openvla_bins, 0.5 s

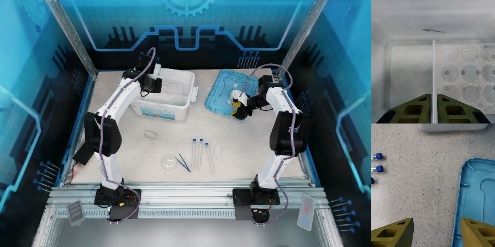R 231 -65 988, -68 23 70, 20 -85 48, 40. L -145 -176 983, 14 -5 99, 98 17 -13, 2. Camera 959, 0 -50 -87

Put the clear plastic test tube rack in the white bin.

128 128 128 128 128 128 111 128 126 145 126 124 127 0
